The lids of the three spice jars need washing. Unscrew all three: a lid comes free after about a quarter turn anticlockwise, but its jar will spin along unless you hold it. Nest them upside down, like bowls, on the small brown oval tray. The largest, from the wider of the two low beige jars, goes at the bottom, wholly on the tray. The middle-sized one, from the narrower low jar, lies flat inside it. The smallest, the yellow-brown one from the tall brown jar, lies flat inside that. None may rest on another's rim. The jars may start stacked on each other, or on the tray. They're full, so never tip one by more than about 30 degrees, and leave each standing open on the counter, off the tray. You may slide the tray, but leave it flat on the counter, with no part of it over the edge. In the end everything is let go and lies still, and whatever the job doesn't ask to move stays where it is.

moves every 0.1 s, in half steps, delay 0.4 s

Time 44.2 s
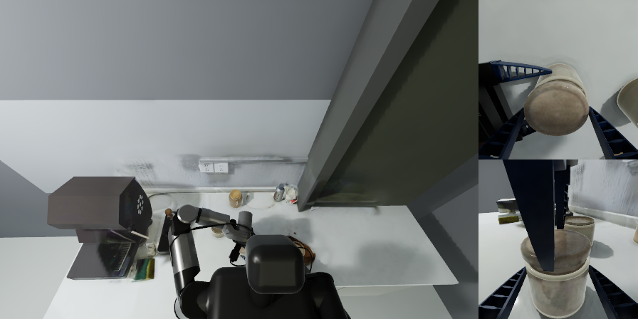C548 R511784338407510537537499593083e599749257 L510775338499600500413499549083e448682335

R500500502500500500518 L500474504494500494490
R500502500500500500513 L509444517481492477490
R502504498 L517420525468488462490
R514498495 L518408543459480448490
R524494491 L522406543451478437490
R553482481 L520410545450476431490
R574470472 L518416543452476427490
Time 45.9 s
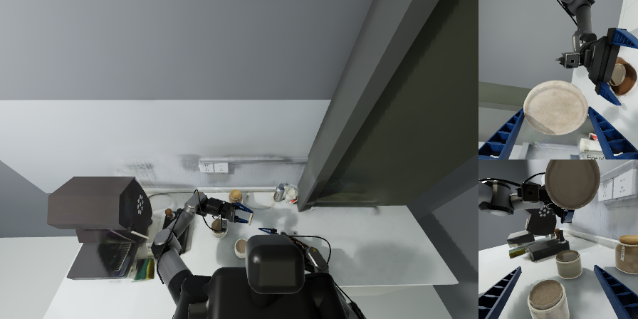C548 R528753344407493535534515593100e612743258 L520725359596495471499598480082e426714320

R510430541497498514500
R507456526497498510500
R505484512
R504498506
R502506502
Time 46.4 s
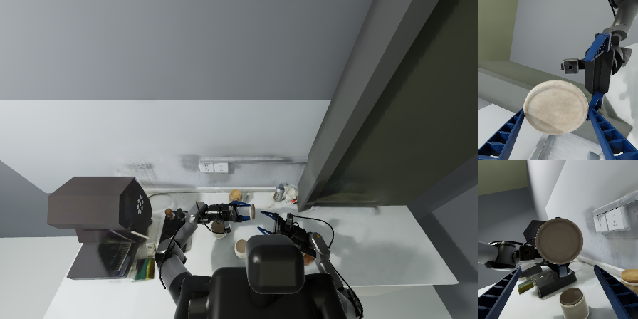C548 R531727357409475532525528593100e612744270 L521720363594470485525593473082e428725314

R502506502
R502506502
R502504502
R502504502
R502504502
R502504502
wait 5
R492498502
R484496503
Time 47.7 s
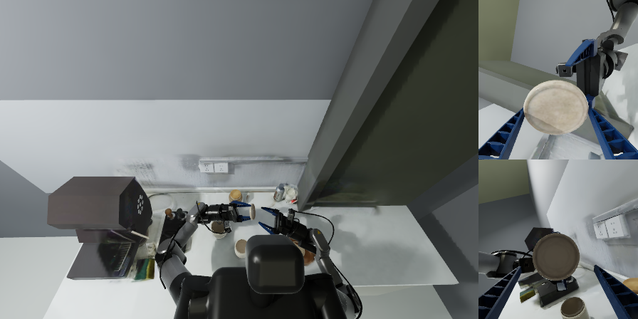C548 R531723359409472532524530593100e612743274 L521720363594470485526593473082e428725314

R470490504
R460486508
R462486506
R468488506
R480492505
R488494501
R494498500
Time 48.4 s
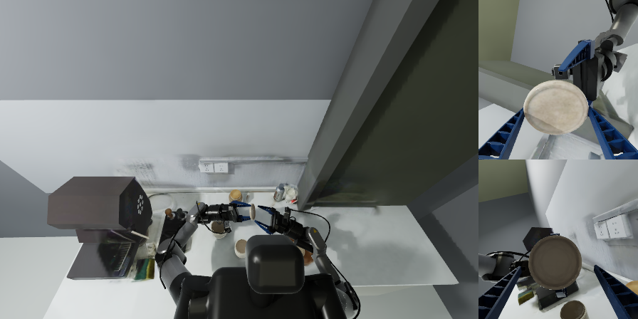C548 R526721361409473533524530592100e611744276 L521720363594470485526593473082e428725314

R496498498
R496498500500500500468
R496498500500500500468
R498498498500500500480
R500500500500500500488
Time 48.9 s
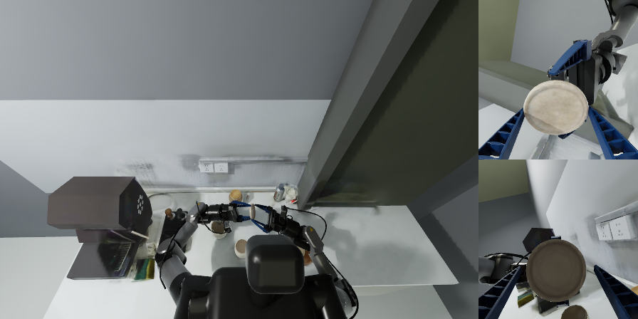C548 R522720362409473532524529592100e610744279 L521720363594470485526593473082e428725314

R500500500500500500488
R500500500500500500488
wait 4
L500500500500500500514
L500500500500500500513
L500500500500500502509
hold
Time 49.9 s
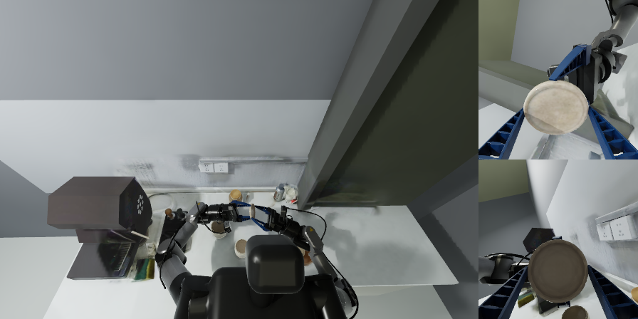C548 R522720362409473532524529593081e610744279 L521720363594470485526593473082e428725314

hold
L498502504
R502502498500500498490 L486504505
R506506498500500496490 L474506507
R533522490501498484490 L468480508500500500508
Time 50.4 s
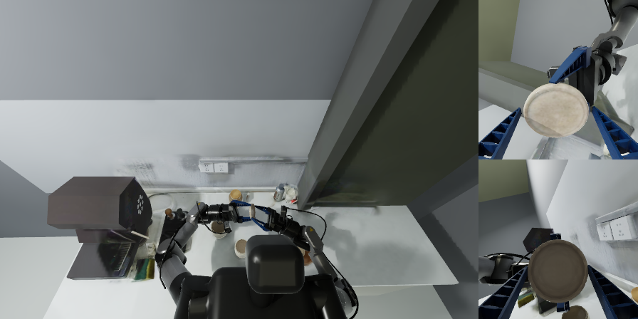C548 R522720362409473532524529593081e611744279 L521720362594470485526593473094e428725314

R557538481501496472490 L466454508498500498508
R581552478504496462490 L478440503
R592562473504494456490 L494440500
R598566473502494454490 L500460502
R598568473502492454490 L498484502
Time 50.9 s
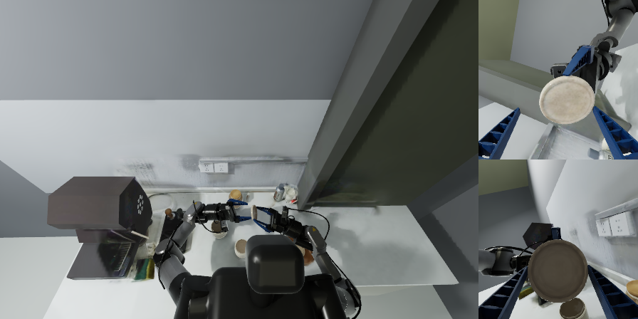C548 R526723360407480531525527593081e615741278 L516718363594470485525593472099e426724314

R598570473502490454490
R598570473502490454490
R598572473502488456490e525456489
R596574471502488456490e520460493
R596574473502488458490
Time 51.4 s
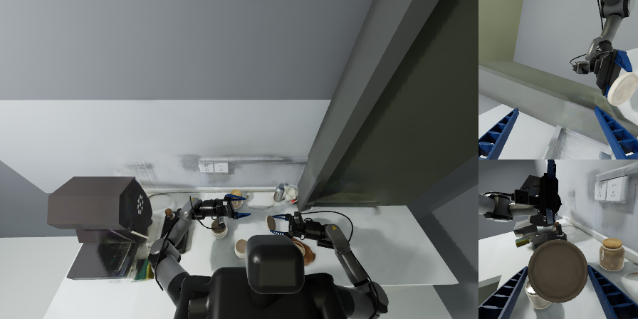C548 R549738353404517523526513596081e630725273 L515709364594469485526593472101e423720313

R598576469500484458490
R598580471498484458490
R596580471498484458490
R590580471498482460490e513456515
R584578472498482464490e511460517
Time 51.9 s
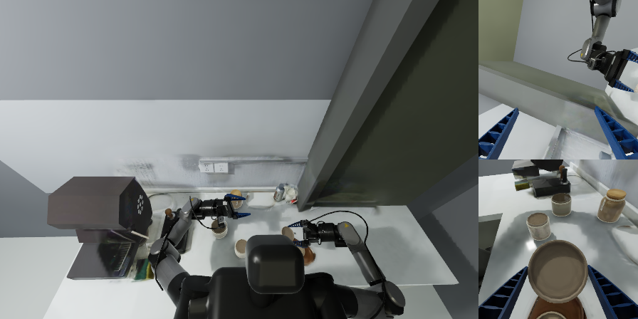C548 R574757346416553513516501599081e637713272 L514709364594469485526593472101e423720313

R551574479497488474490
R517568487499494484490
R492548494498496494490
R482532497
R488514501
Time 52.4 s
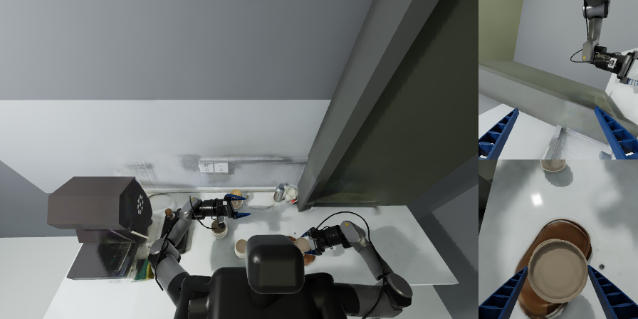C548 R597778339439579502501499600081e640704275 L514708364594469485526593472101e423720313

R494504500e502494502
Re502490502
hold
hold
hold
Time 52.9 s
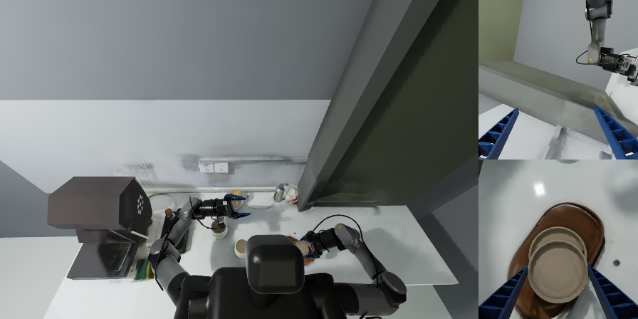C548 R596787338443582499499500600081e639707276 L514708364594469485526593472101e423720313

R492502500
R486502499
R478504499
R472506499
R476510499
R482512497
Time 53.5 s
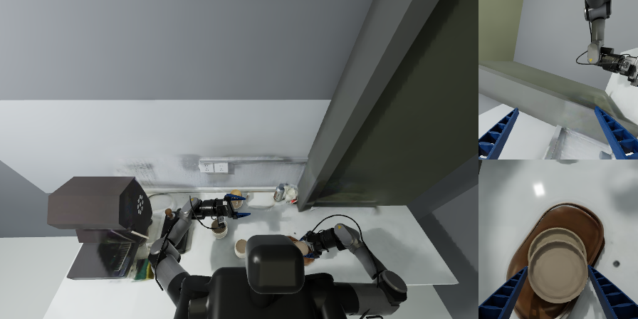C548 R596787338443582500499500600081e639707277 L514708364594469485526593472101e423720313

R490514499
R494514500
R498510500
R498508500
R500504500
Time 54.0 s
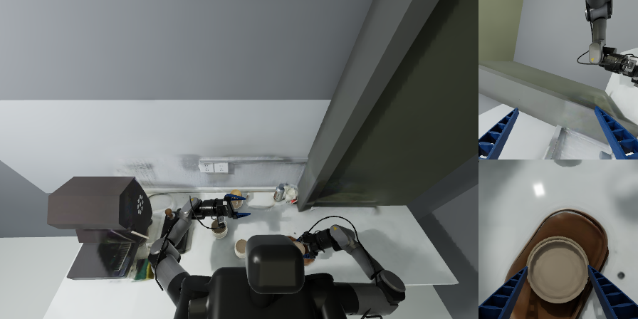C548 R591789337443582499499500600081e639708277 L514708364594469485526593472101e423720313

hold
R498502500502500500514
R498502500502500500512
R500502498500500500508
hold
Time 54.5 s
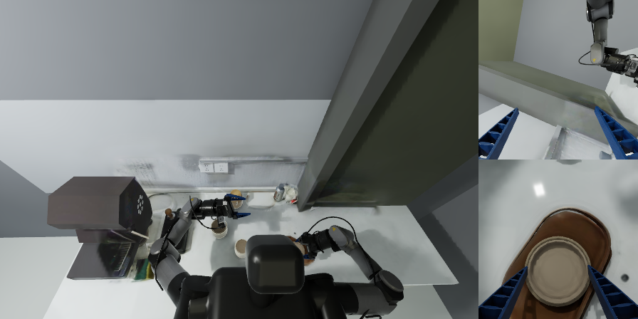C548 R591791337443582499499500600081e638709277 L514708364594469485526593472101e423720313

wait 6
R502490500
R504482500
R493466510504502506500
R483454519505506510500
R458462542513512521509
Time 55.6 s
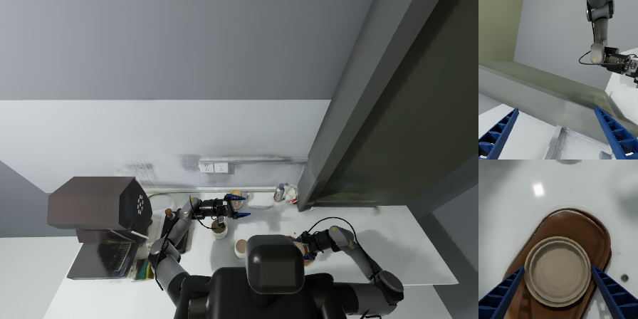C548 R591791338443582500499499600092e638709277 L514708364594469485526593472101e423720313

R433474561518518531509
R410484571520524537505
R402486581522526539500
R400486579520526537500
R404486575518526535500
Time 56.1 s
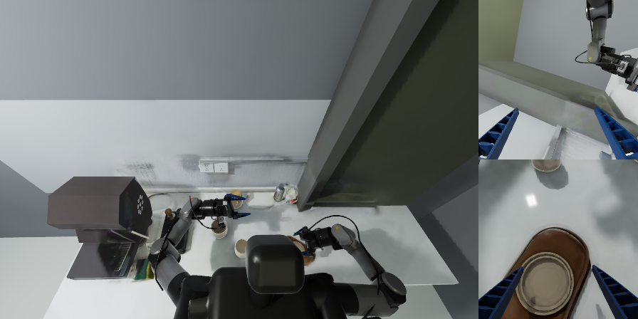C548 R585783344434575509505492600097e638710276 L514708364594469485526593472101e423720313

R404490575516528533500
R400492579514530533500
R400492577512528531500e413580509
R404494575509526528500e407574515
R402496579505528528500
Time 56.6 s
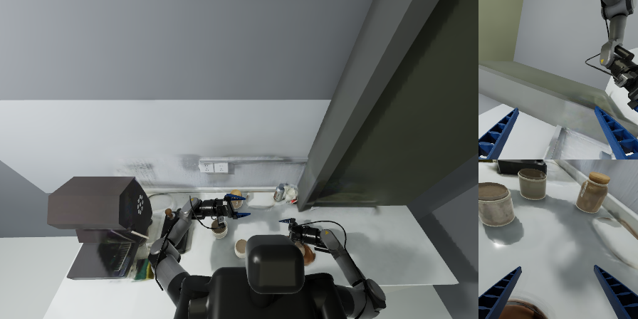C548 R561780364420546539534480592100e627729274 L514708364594469485526593472101e423720313

R398498581505526526500
R396498577503522524500
R402498575499520522500
R406500573497518518500
R406500573497514518500
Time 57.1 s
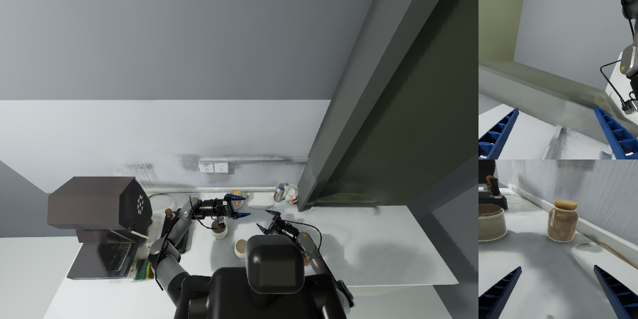C548 R537779385426522563561484578100e605747278 L514708364594469485526593472101e423720313

R429498554497510514500
R454494538495506510500
R483496519e491494522
R496496508
hold
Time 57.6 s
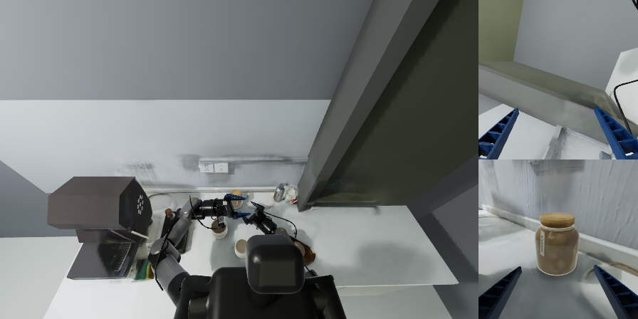C548 R514781403434511574575496567100e580753289 L514708364594469485526593472101e423720313

hold
hold
hold
hold
hold
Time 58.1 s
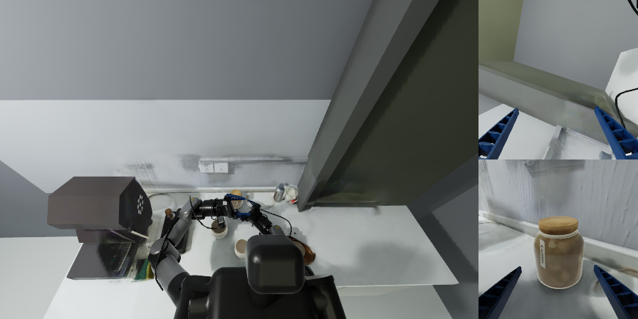C548 R510781406435511576576500565100e575751294 L514708364594469485526593472101e423720313

hold
Re525494511
Re547488522
R498504498e549484527
R496504496e539482526
R496502498e533482526
R496502498e527482525
R496500498e523482523
R496502498
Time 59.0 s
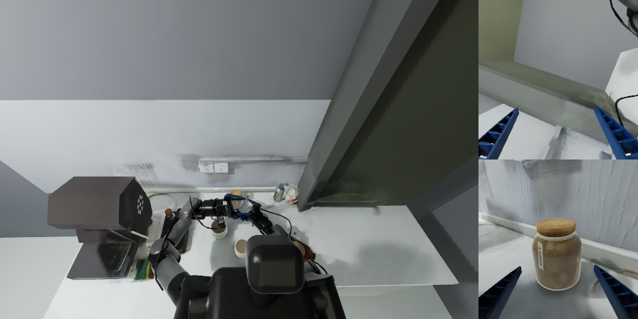C548 R510780407436510576576500565100e582749297 L514708364594469485526593472101e423720313

R496500498
hold
hold
hold
R492502508
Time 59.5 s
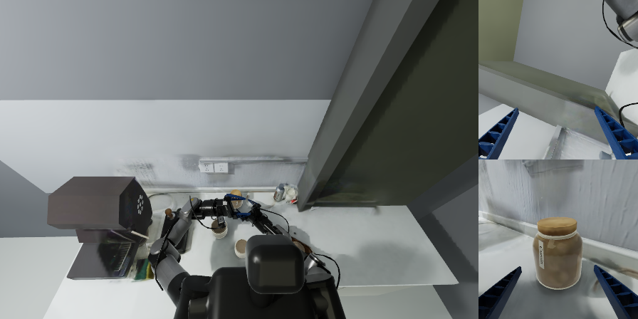C548 R510780407435511576576500565100e588746303 L514708364594469485526593472101e423720313

R485502517
R468500534
R455500548
R458500546
R464498536
R477500523
R485498511
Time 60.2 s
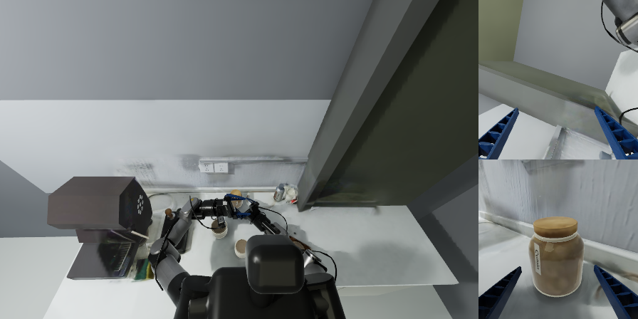C548 R507782412436511576576500565100e583744307 L514708364594469485526593472101e423720313

R492500504
R494500500
R496500498500500500485
R496498498502500500485
R498500500500500502489
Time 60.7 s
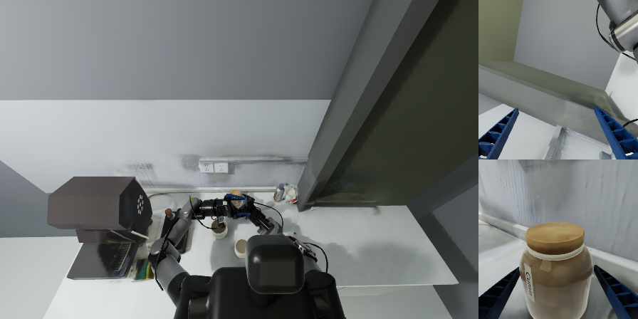C548 R501782418435511576576499565100e572739315 L514708364594469485526593472101e423720313

R496500500500500502489
R496500500500500500489
R496500498
hold
hold
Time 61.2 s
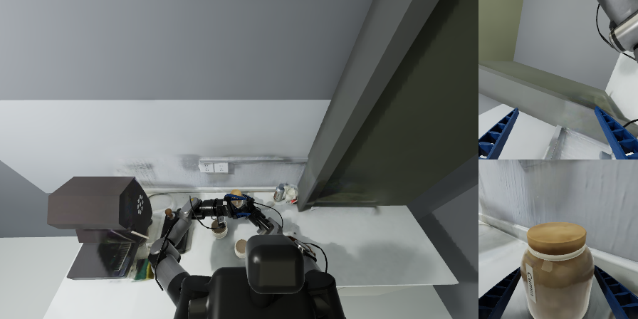C548 R501782418435510576576499565097e572739315 L514708364594469485526593472101e423720313

hold
hold
R500494498 L502506502510498509488
R500488498 L502512502517496515488
R519482485500494500490 L502526506538494530493
R538476472502488502490 L502540508556494543500
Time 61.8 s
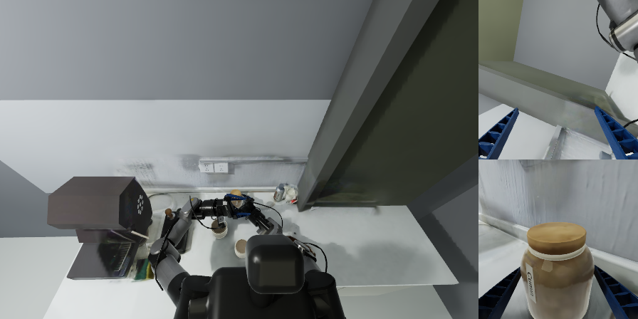C548 R500782418435510576576499565097e572739315 L514708364594469485526593472101e423719313

R557484453502480500490 L499540510562500547500
R563494437502476500490 L500542508560504547500
R560498425502474498490 L501546512561510549500
R550500417500472498490 L501550510563516551500
R531498413500472500490 L501548510561522551500
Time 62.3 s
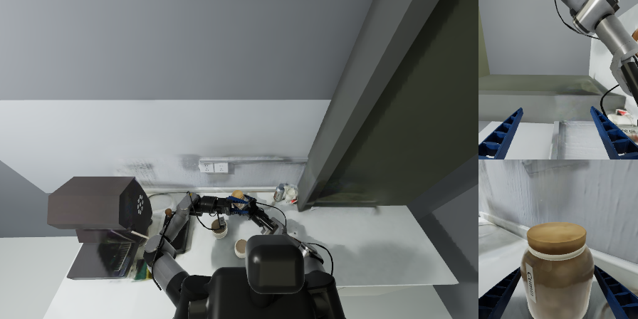C548 R505779414431511572572500569097e583739313 L515715365599499484501600504090e420711315

R518498415502474500490 L499548510556526549500e525462527
R499498410502474500490 L500550508552532549500e536468534
R491498407500474500490 L504550506548538549500
R484502419500478502490 L504554508545544552500
R485508433500482502490 L502560508543548556500
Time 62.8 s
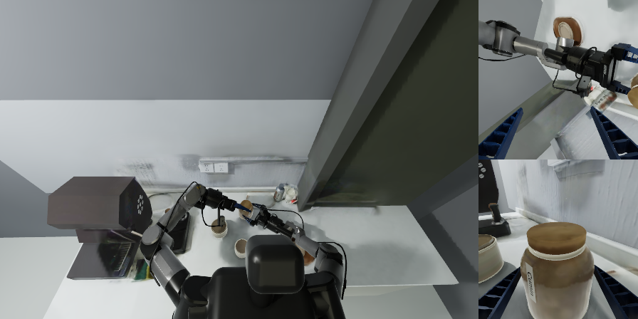C548 R518779394416511554554499584097e605734309 L514729369584552487464573558090e421697321

R490510461500490500490 L502558508535550554500
R495510486 L502558508529550554500
R498506498 L501558510523550553500e598462531
R496502498 L500558508519552555500e607464526
L495542510514536541500
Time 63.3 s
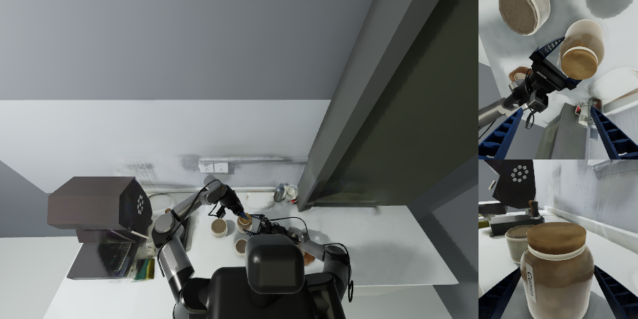C548 R515780374408511537537499593097e611732306 L513743371545589492471523593090e434688330

L500526504507522524500
L498512504503510512500
L502506498500504504500e514488501
Le506488500
hold
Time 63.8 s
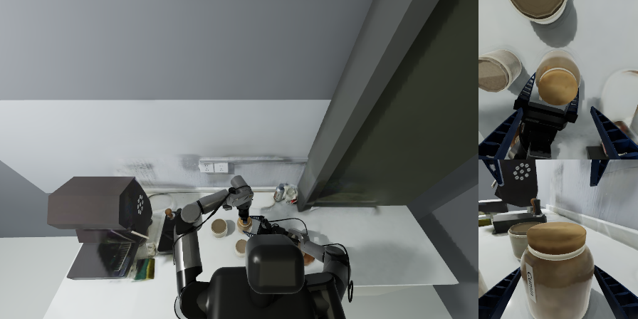C548 R515782373408511537537499593097e611732305 L513756374503600500506500600090e455682337

hold
hold
hold
hold
L500510500
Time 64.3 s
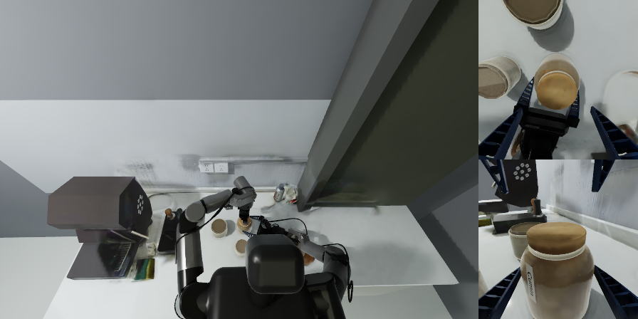C548 R515782373408511537537499593097e610732305 L513757374500600500510500600090e458681337

L500522500
L498540498
L498554496e508506500
L498548494e510500501
L494534498
L500522498
L500516498
L500508498
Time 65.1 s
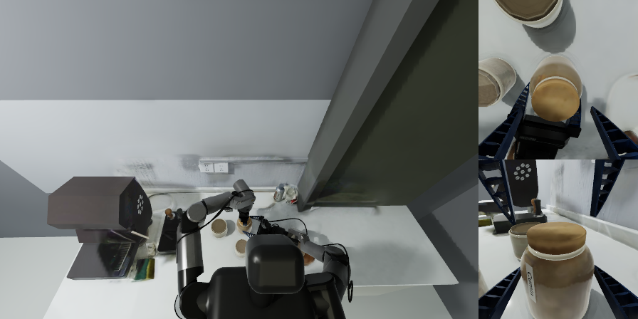C548 R515782373408511537537499593097e610732305 L513766374500600500509500600090e459682337

L500504498e506492500
L500504498500500502469e506492500
L500500500502500502469
L502502498500500500482
L500500498500500500490
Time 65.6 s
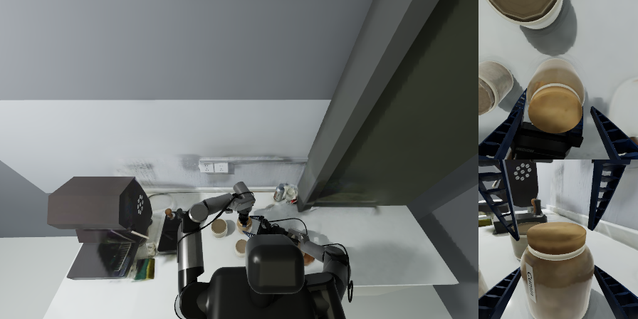C548 R515782373408511537537499593097e610732305 L513769374500600500509500600090e459683337

L502500498500500500490
L502502498500502500490
L502502498500490500490
L500500500500478500490
L500500500500458500490
L502500500500442500490
L502500500500430500490
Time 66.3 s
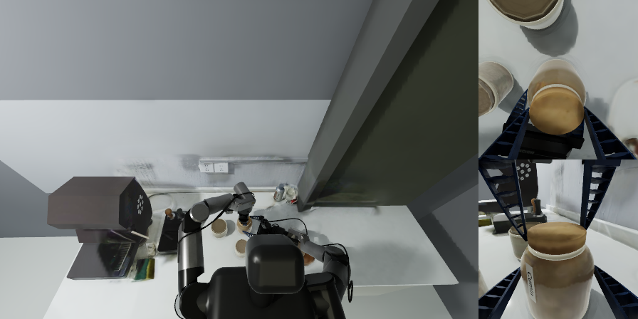C548 R515782373408511537537499593097e610732305 L513770374499600501508499600068e460682337

L502500500500422500490
L502500500502416500490
L502500500502412500490
L502498498500412500490
L502498498500412500490
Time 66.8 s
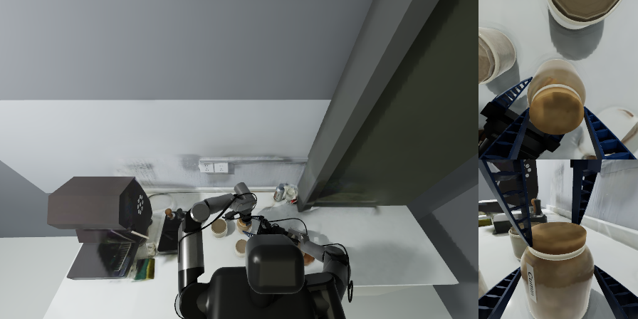C548 R515782373408511537537499593096e610732305 L513770374499600500458500591068e460681337

L502500500502416500490
L502500500502422500490
L502494500500446500490
L502490500500468500490
L500486500500486500490
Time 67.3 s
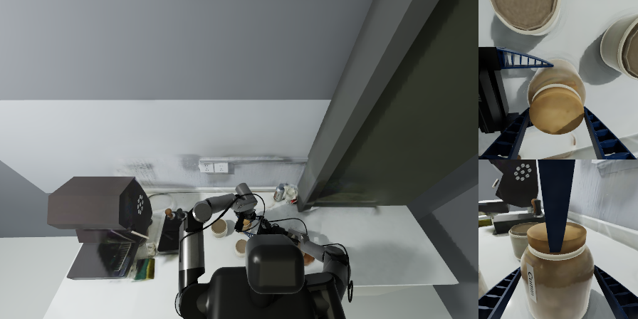C548 R515782373408511537537499593096e610732305 L513769373499600500404499528068e462679337

L500484500
L502488500
L502494500
hold
hold
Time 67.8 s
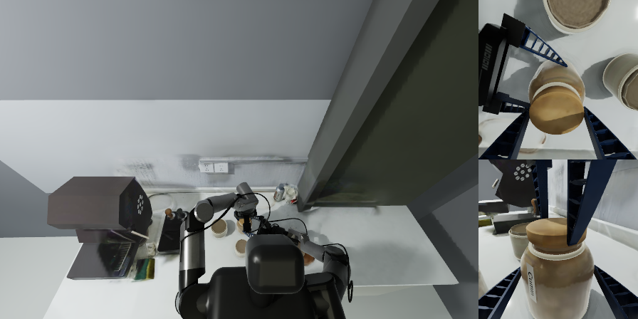C548 R515782373408511537537499593096e610732305 L513768374499600500400499492068e464677337

R502500500500500500514 L500488498498500498490
R502500500500500500505 L502478496496502494490
L504454494485504473490
R502504502 L509434486474506455490
R514500497 L507424488467502436490
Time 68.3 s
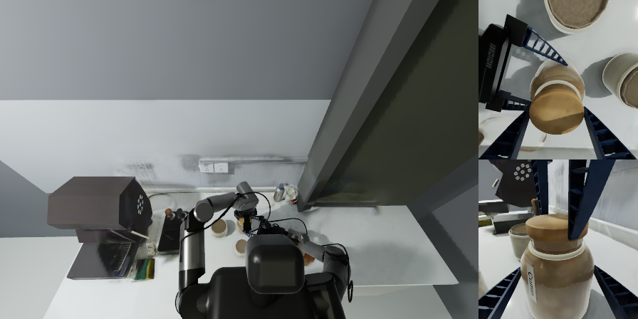C548 R515782373408511537537499593097e610732305 L513766373499600499400499492068e462677336

R524494491 L513424483464502424490
R555480483 L509426486466498420490
R575468474498500500500 L509430484470498416490
R570442472496500508500 L509436484476494415490
R552420473493500516500 L507440484478488415490
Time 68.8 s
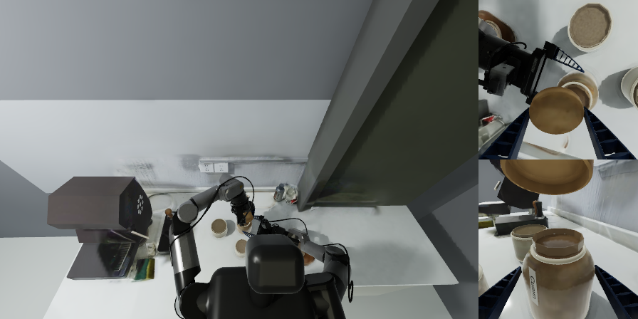C548 R515780372407510536536499593100e612731305 L516751370536591479407536495068e449679335

R529398476491500524500 L507444484482484415490
R517388479489500527500 L507448486486480417490
R509380478488496531500 L505456484490478423490
R509380478488496529500 L507460482492476427490
R509386480491496528500 L505474486493482448490
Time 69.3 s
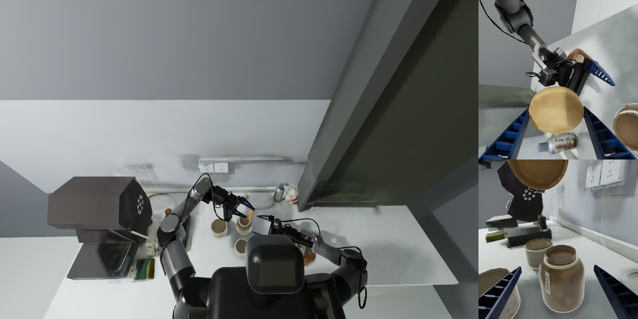C548 R529764366406502535535506593100e625722298 L520731366589532467460589480068e433699328

R509388480491494528500 L503486490496488470490e506560462
R509420486493496520500 L502492498499494486490e505532480
R507448490495498512500 L500498498
R504480496496498506500
R502496500
